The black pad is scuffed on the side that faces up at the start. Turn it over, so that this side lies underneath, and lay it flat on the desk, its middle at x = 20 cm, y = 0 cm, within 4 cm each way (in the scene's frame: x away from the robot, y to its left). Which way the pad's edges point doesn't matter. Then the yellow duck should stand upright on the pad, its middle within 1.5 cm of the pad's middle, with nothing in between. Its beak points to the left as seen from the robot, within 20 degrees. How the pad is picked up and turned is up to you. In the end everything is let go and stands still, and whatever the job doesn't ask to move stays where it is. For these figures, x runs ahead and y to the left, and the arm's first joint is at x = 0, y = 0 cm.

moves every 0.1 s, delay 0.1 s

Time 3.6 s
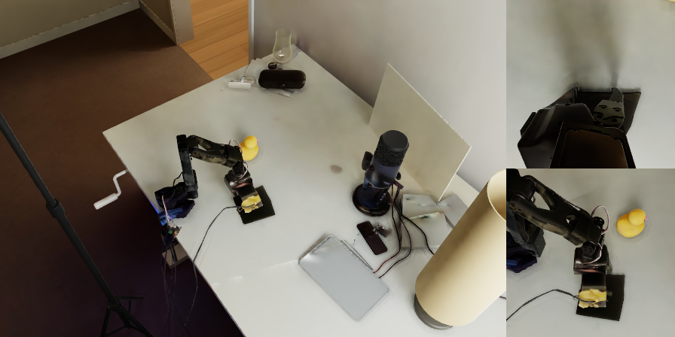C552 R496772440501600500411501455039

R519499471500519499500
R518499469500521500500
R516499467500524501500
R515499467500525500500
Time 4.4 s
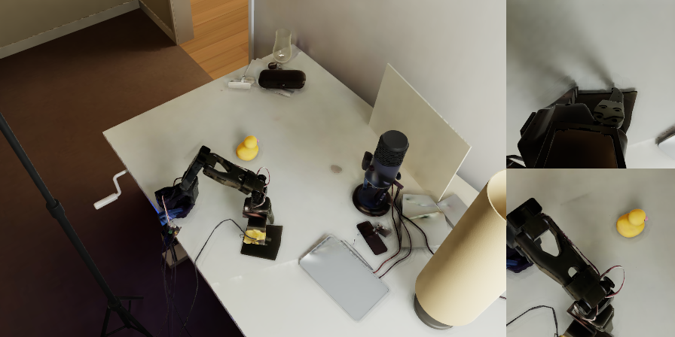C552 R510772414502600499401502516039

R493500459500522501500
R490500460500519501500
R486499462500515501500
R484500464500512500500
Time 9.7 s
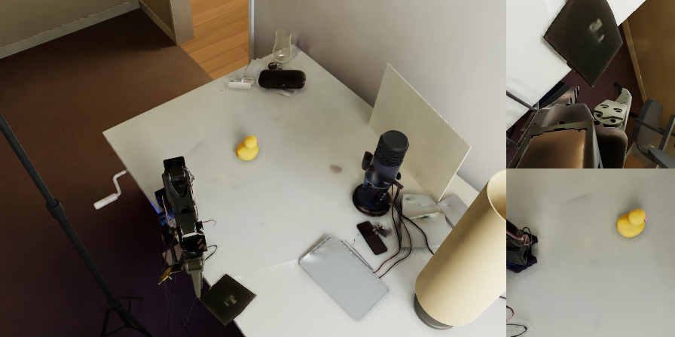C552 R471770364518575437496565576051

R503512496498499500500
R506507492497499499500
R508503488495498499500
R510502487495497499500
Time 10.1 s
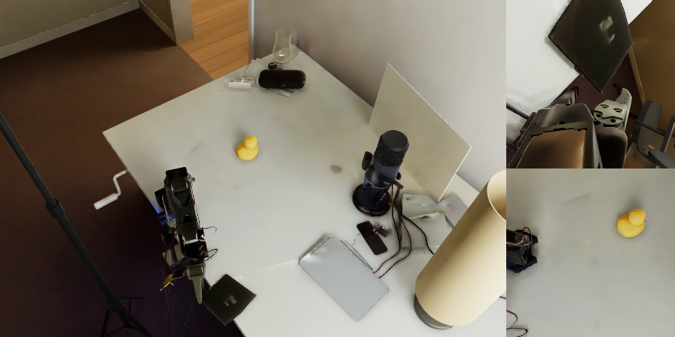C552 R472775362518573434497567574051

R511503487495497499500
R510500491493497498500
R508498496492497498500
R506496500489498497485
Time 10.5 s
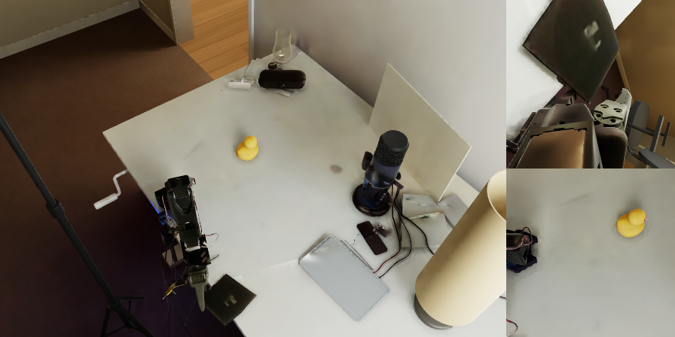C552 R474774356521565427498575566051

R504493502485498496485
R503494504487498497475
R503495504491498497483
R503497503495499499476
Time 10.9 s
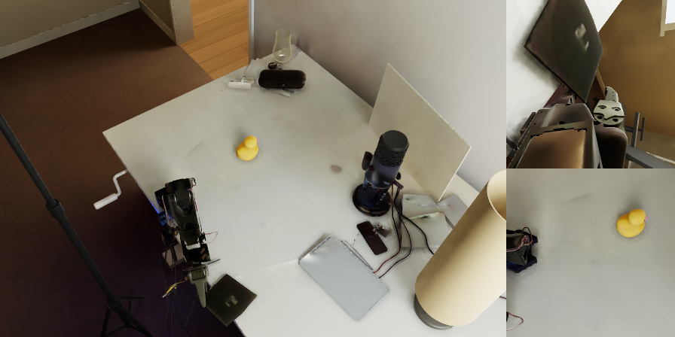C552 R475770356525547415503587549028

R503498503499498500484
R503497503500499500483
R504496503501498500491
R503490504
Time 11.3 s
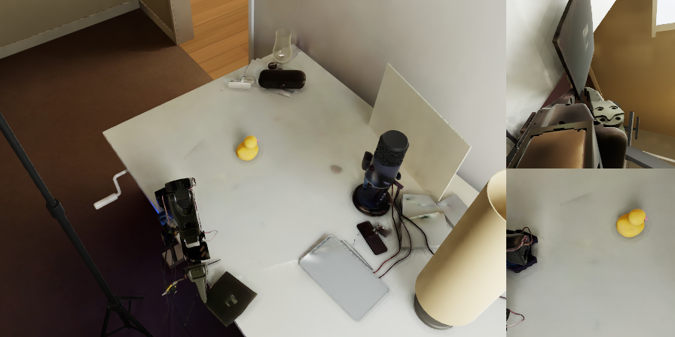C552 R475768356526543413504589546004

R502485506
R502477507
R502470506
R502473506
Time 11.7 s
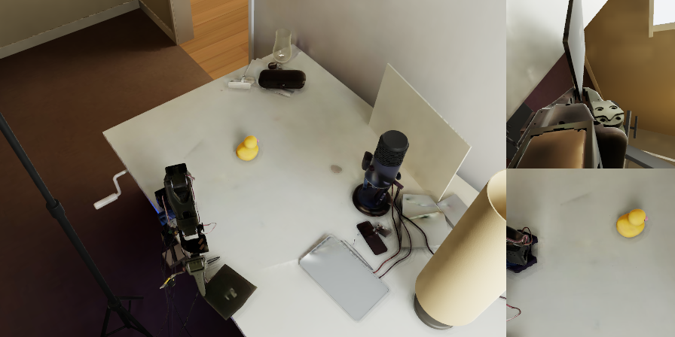C552 R474760357525545414504588547003

R502477506
R503489504
R504498502
R504502502
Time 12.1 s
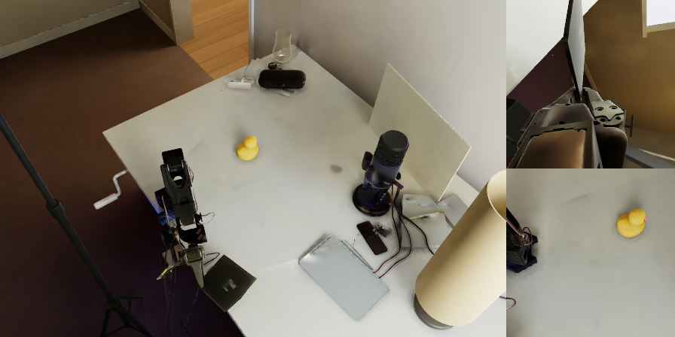C552 R474751359525544414505588547003

R503502502
R503502502
R503502501
R502501501
hold
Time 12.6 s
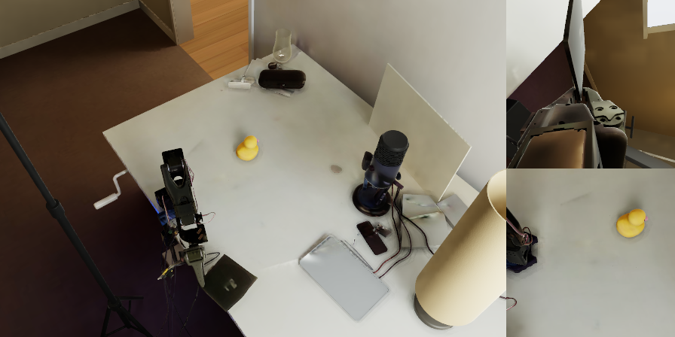C552 R474752359526545414504588547003

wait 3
R513497506499492506498
R524493512497484512498
R533489519495477517498
R537489524495473520498
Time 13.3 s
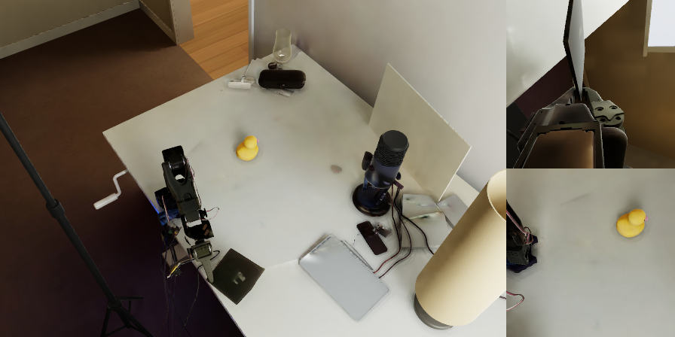C552 R482750363534547419486588545003

R538487528492470521498
R536487530491470520498
R532487532490470518498
R531486534488469518498
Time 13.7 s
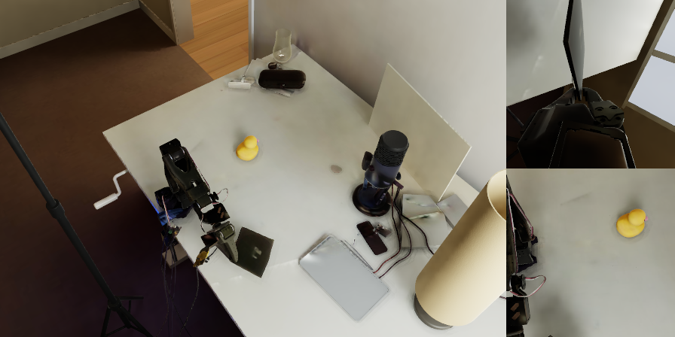C552 R497747376552554433444580521003

R528486535487469517498
R526486537486469516498
R521486538485469514498
R519485539485468513498
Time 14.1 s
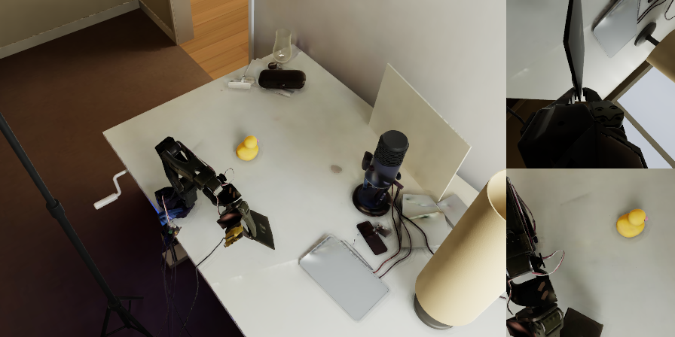C552 R508742392565558451426562475003

R515487540484468513498
R513487539483468511498
R509491538482469510498
R506494537482468508498
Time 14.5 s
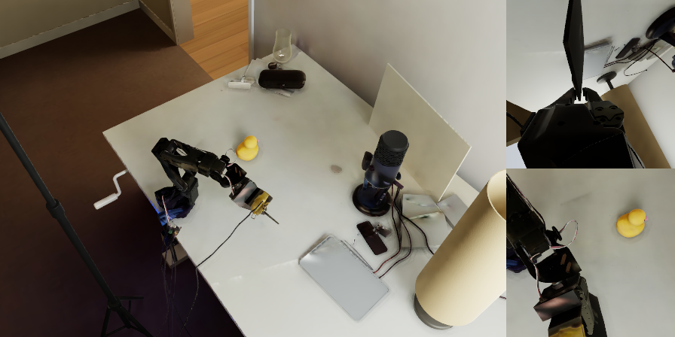C552 R514738409572562471440537429002

R503499535481469508498
R501501533481469506498
R499502533480468505498
R497504532480468505498
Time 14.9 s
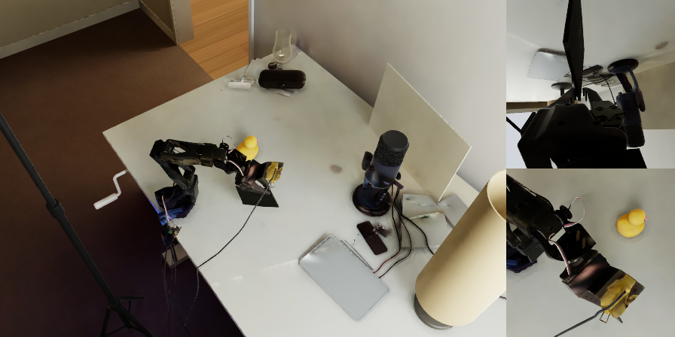C552 R515737424576564488479507403002

R494505531480468504498
R492504530481469502498
R491504530480468501498
R490504529480467501498
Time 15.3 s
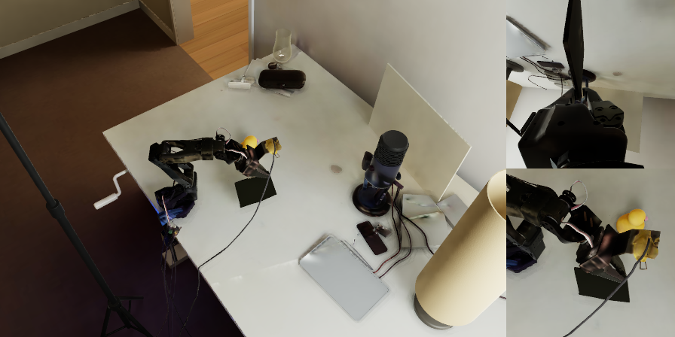C552 R512739438574567504526477406002

R488504527480468500498
R487503526481468498498
R486504525481467497498
R485504524481467496498
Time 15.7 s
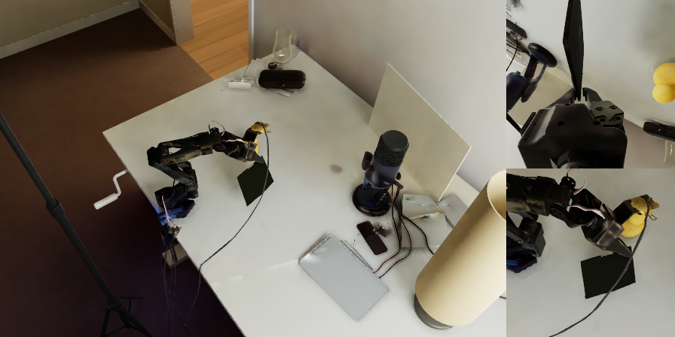C552 R507741449569569520564453440002

R482506524483468497498
R480507525485469497498
R475511526489470498498
R472514527492472499498
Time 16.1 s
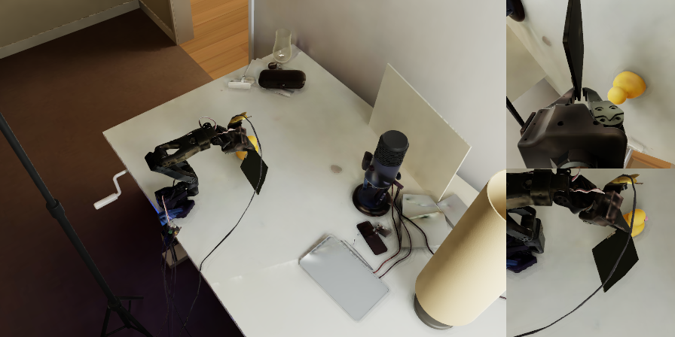C552 R499744460560573534580441488002

R475518521494478500498
R481518515497483499498
R489519507498491499498
R496520503499496499498
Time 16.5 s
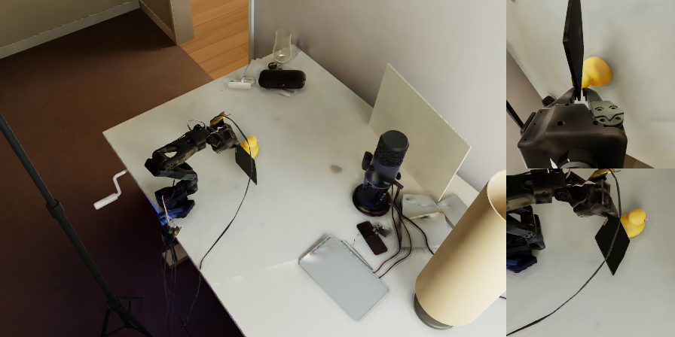C552 R489751468547576544579441516002

R499519500500499499509
R498518498
R497518497
R496517496
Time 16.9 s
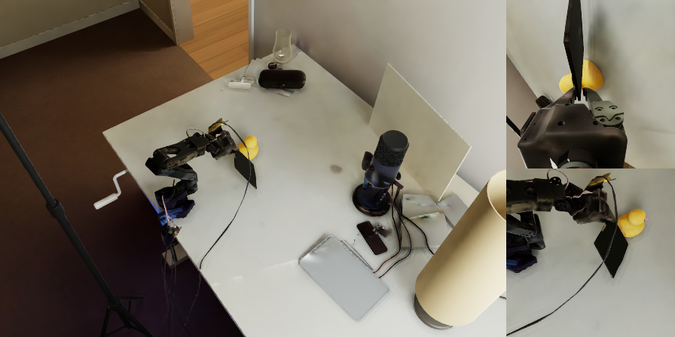C552 R488758468548574546577439517003

R496516496
R494520494498500502500
R493521493497500503500
R492523491496500504500
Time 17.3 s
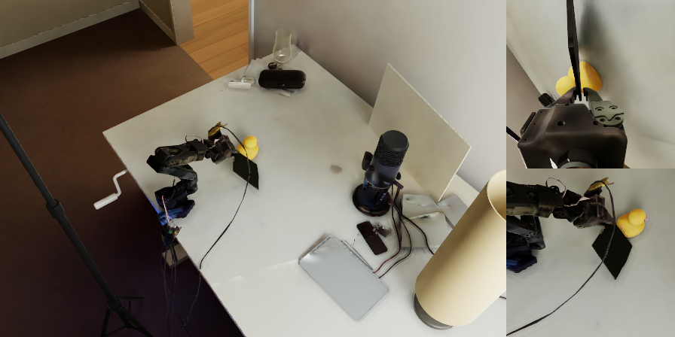C552 R489762469551570550574435515004

R492521491496501504514
R492520491495501505500
R495514494497501503500
R500505498500501499494
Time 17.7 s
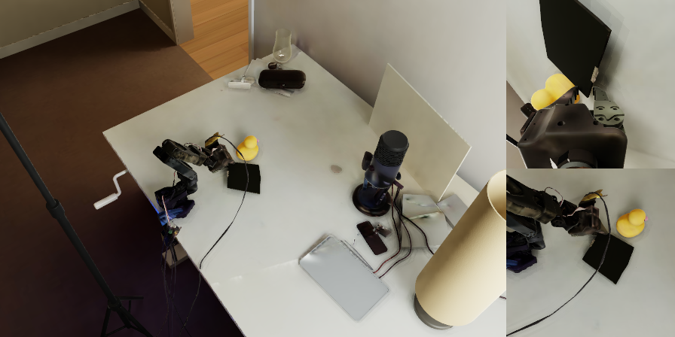C552 R485770466547576546578440519016

R500503498
hold
R501501499500501500506
R501501499500501500507
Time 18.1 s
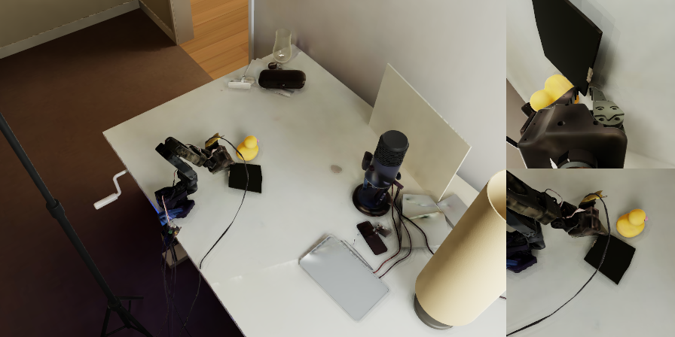C552 R485771466547575546578440519012

R501500499500500500505
hold
hold
hold
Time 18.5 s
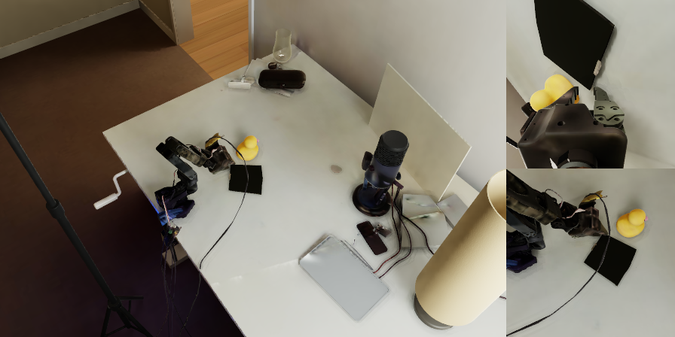C552 R485771466548575546577439518016

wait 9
R495499499497499504500
R491497499493497508500
R490487498491500513500
R490476500491503515500
R497464504495510514500
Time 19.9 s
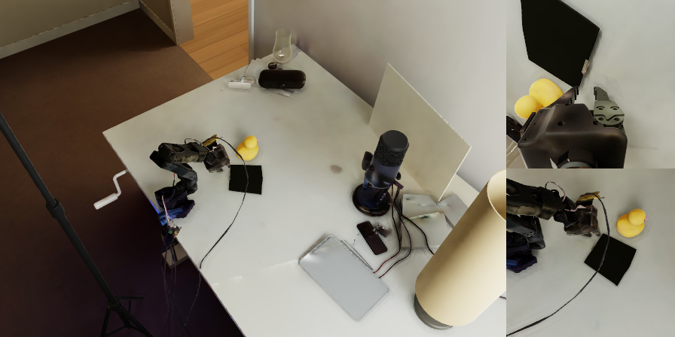C552 R481769463533588533586457527017

R501458506497516514500
R506465510501524512508
R508478512503530512508
R511489514504535511511
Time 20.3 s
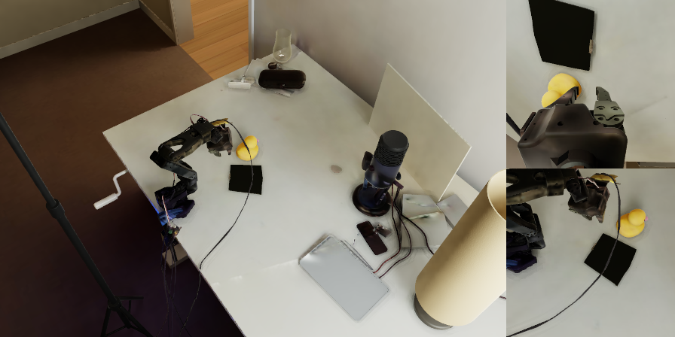C552 R482755465522595522597478500022

R514495515505538510508
R514497515505540509511
R515497514505541508507
R516497513505541508510
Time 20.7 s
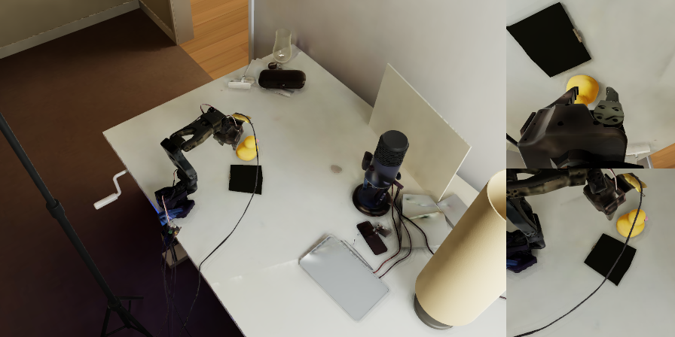C552 R486753470517597516584495446034

R516498513504541508507
R517498513504541507511
R518498512503542506508
R518498510503541506511
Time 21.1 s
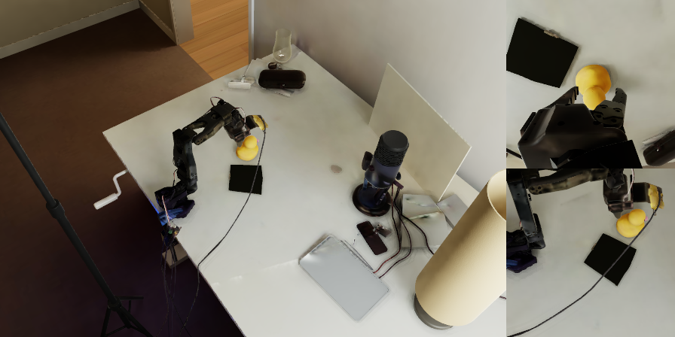C552 R492753476512599511538506408046

R519497510503542505507
R517497508502535504508
R514498507502529503505
R509498504502516500500
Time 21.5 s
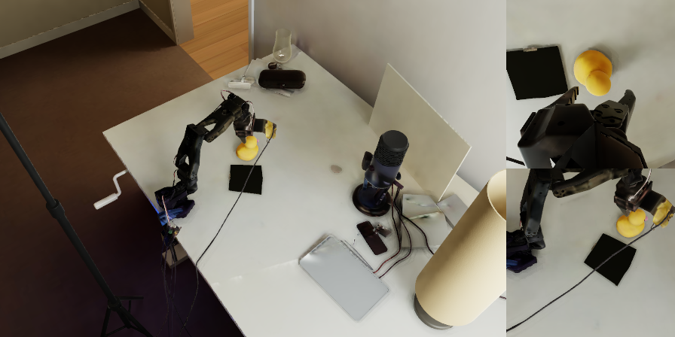C552 R498753479508599507484508402057

R505499502501505499500
R503499500
R502500500
R502500500
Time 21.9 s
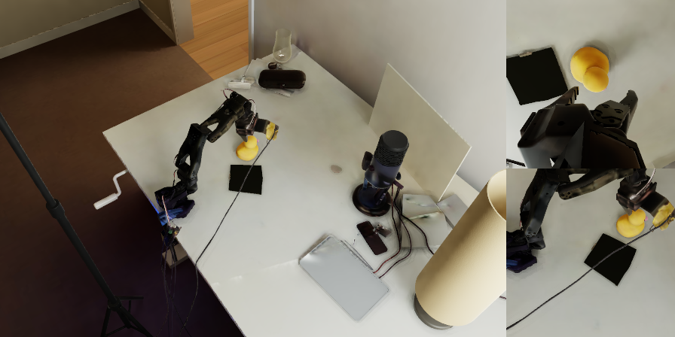C552 R499753480508599507476508403059

R502499500
R502499500
hold
hold
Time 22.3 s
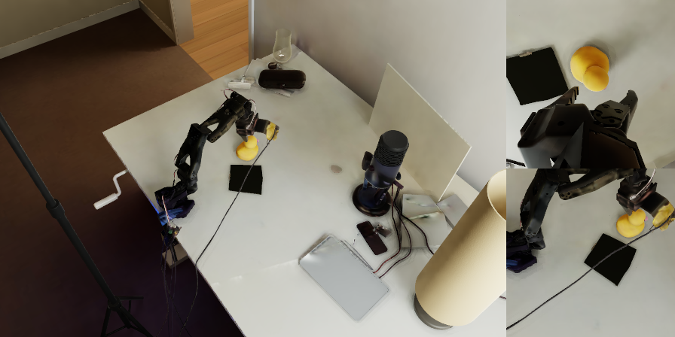C552 R499753480508599507475509404059

hold
R500507500499500501500
R501514500498501502500
R500520500496501504500
R499524500495500505500
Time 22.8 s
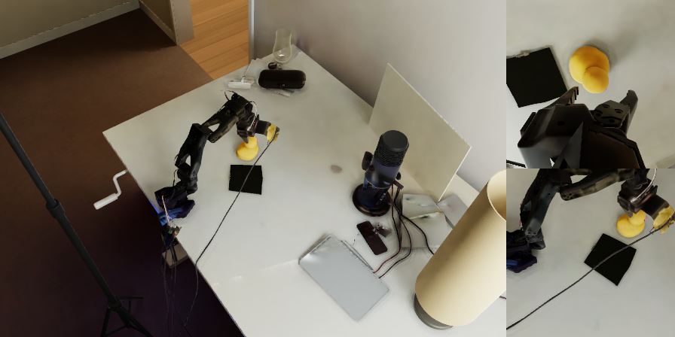C552 R499756480507600505474507404059

R500520501497499503500
R500515503498499502500
R500509504499499501487
R501505505500499500487
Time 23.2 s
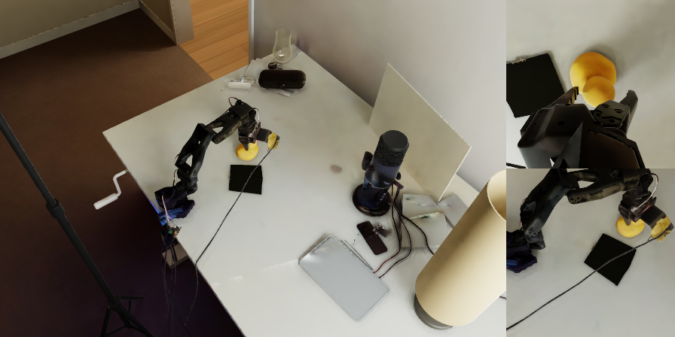C552 R500764480502600500473500404057

R501501506500498500473
R499501504500498500479
R499499503500498500468
R498500502499499501476
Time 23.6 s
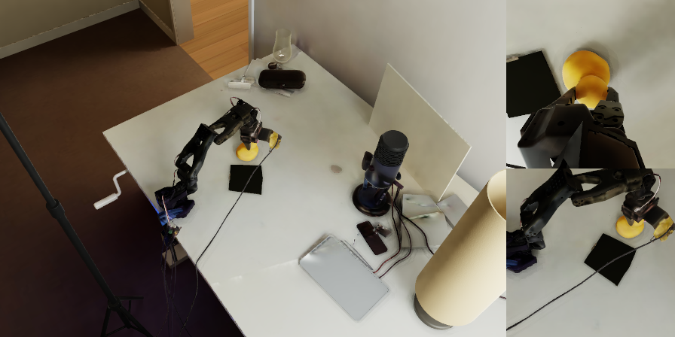C552 R501764481503600501473502404033

R498499501500499500468
R498498501500499500468
R498493501501499499468
R499487501503499497490
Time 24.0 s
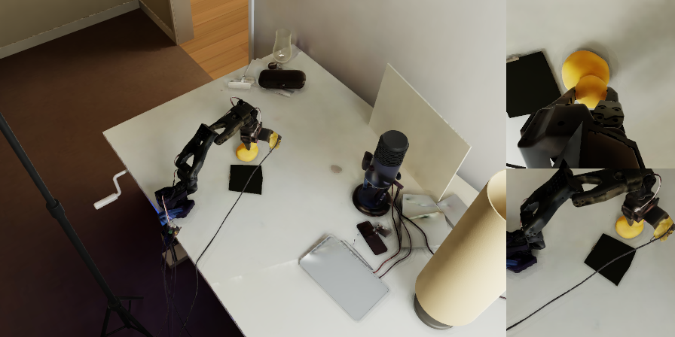C552 R501764481503600501473501404032

R498483502504499496490
R498484502504499496490
R499490501502499498490
R499497501
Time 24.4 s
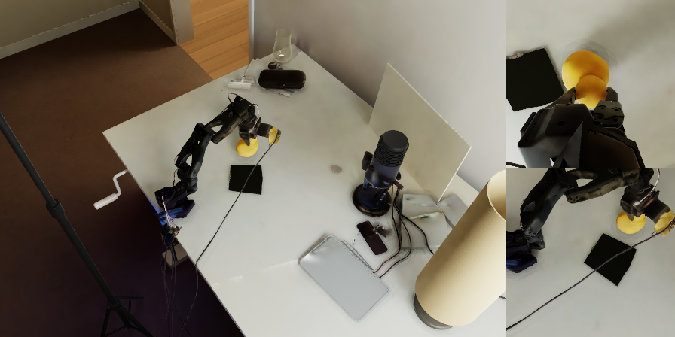C552 R501758481507600505473506404032

R498499502
R498499502
R498499502
R499499501
hold
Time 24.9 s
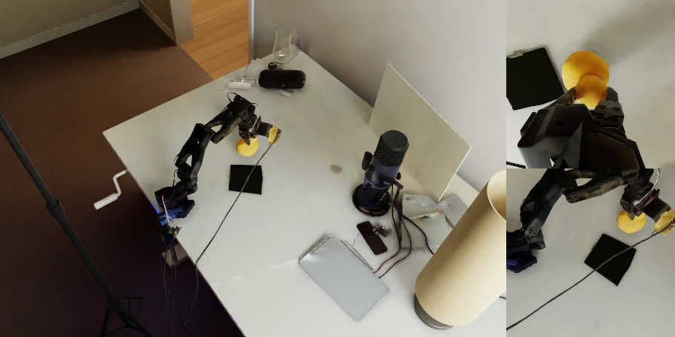C552 R501758481507600505473507404032

hold
R499500495499489500490
R499500491498478499490
R499500485497470499490
R499500480497466499490
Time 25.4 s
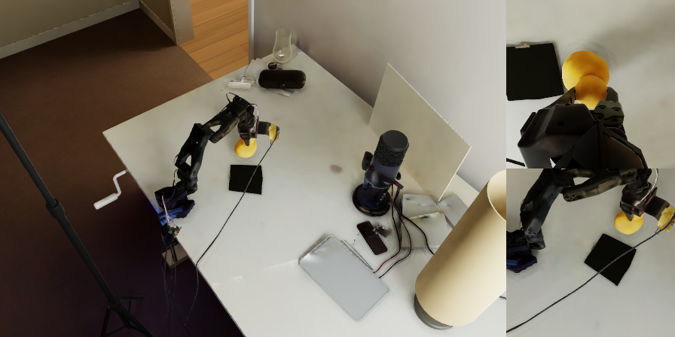C552 R499758480506600504497504400032

R499501477496464499490
R498501479496464500490
R498500479497464500490
R498500478497463500490
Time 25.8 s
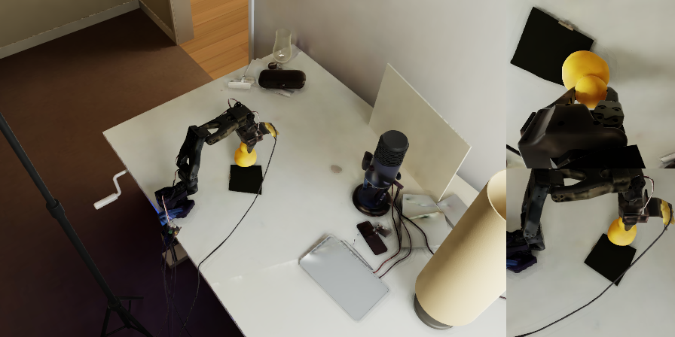C552 R498758472504600502551500414032

R498500478497464501490
R497500478497463501490
R496500479498465501490
R496501480499465501490
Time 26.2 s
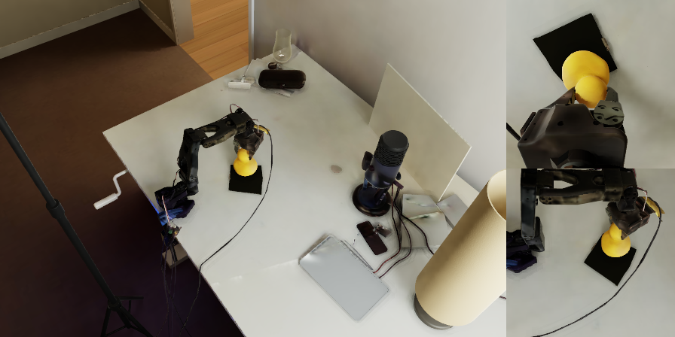C552 R496757463502600500590499456032

R497505484499473501490
R498508488499482501490
R499511493500491500490
R501512497
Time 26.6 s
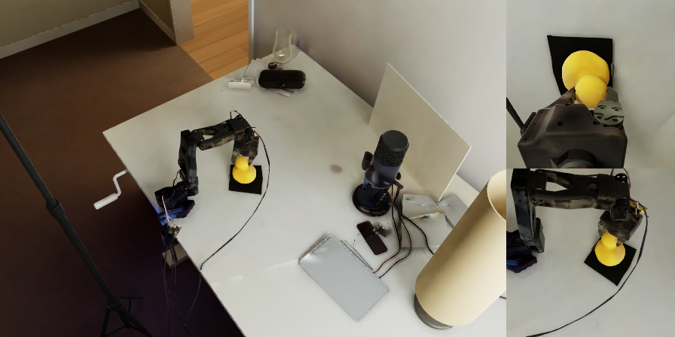C552 R495760458500600499600500491032

R501509497
R501506498
R501504498
R500502498
